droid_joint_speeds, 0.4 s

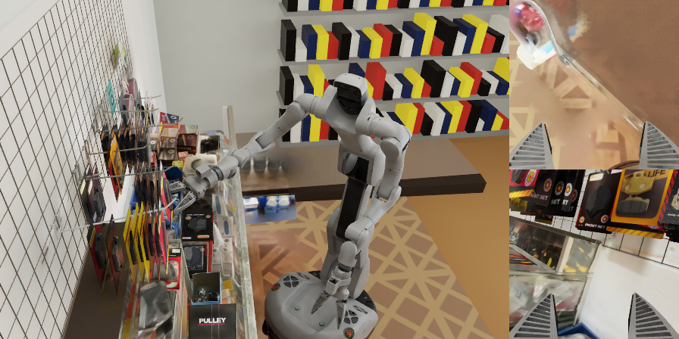R joints -51 -39 -1 -116 25 -25 -16, 734 -359 341, 100 -8 -2, -7 -96 28, 95. L joints 69 -1 -1 -102 1 54 1, 437 241 -181, 49 3 -87, 3 -100 -2, 119. Base. Camera 1579 791 1446, -63 -53 -56, -64 77 0

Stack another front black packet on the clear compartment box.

[-0.04, 0.42, -0.34, -0.12, -0.56, 0.27, -0.88, 0.20, 0.00, 0.00, 0.00, 0.00, 0.00, 0.00, 0.00, 0.01, 0.000, 0.000, 0.000]
